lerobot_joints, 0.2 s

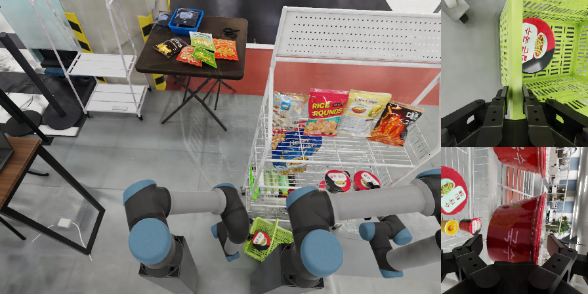R joints -264 -14 106 -181 -21 179, 419 -703 680, 93 11 -35, 35 4 94, 85. L joints -244 40 53 -198 -106 -43, 256 -135 188, -15 -35 -93, -36 -85 38, 17. Camera -165 48 1849, 56 2 -83, 6 -100 2
{"right_j1.pos": -263.6, "right_j2.pos": -14.0, "right_j3.pos": 106.1, "right_j4.pos": -181.1, "right_j5.pos": -20.6, "right_j6.pos": 178.9, "right_grip.pos": 100, "left_j1.pos": -244.3, "left_j2.pos": 40.4, "left_j3.pos": 53.0, "left_j4.pos": -198.4, "left_j5.pos": -106.2, "left_j6.pos": -43.5, "left_grip.pos": 20}

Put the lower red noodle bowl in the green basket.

{"right_j1.pos": -264.0, "right_j2.pos": -14.5, "right_j3.pos": 106.5, "right_j4.pos": -180.0, "right_j5.pos": -20.6, "right_j6.pos": 177.8, "right_grip.pos": 100, "left_j1.pos": -244.3, "left_j2.pos": 40.4, "left_j3.pos": 53.0, "left_j4.pos": -198.4, "left_j5.pos": -106.2, "left_j6.pos": -43.5, "left_grip.pos": 0}
